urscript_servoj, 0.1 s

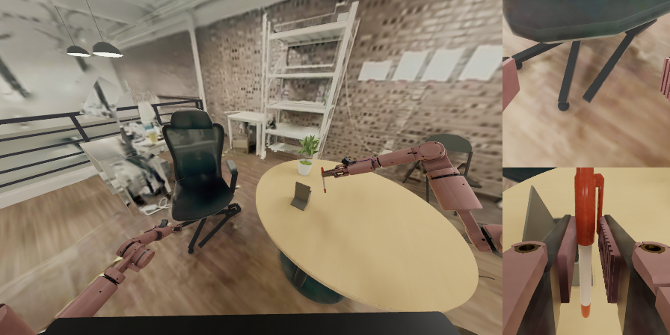R joints -66 37 111 -88 89 87 -36, 627 -375 226, 53 59 -62, 75 -66 2, 14. L joints -82 -98 95 -100 20 43 -26, 589 444 -107, 76 1 -65, 0 -100 -2, 81. Torso joints 0. Base. Camera 54 1 611, 86 -1 -52, -1 -100 0
servoj([-1.1542, 0.6460, 1.9318, -1.5293, 1.5501, 1.5115, -0.6228]) # right
rq_move(212) # right
servoj([-1.4287, -1.7081, 1.6597, -1.7446, 0.3479, 0.7583, -0.4465]) # left
rq_move(1) # left
set_torso([0.000])
set_base([0.000, 0.000, 0.0000])

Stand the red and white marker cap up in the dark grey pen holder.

servoj([-1.1675, 0.6730, 1.9368, -1.5027, 1.5772, 1.4940, -0.6951]) # right
rq_move(255) # right
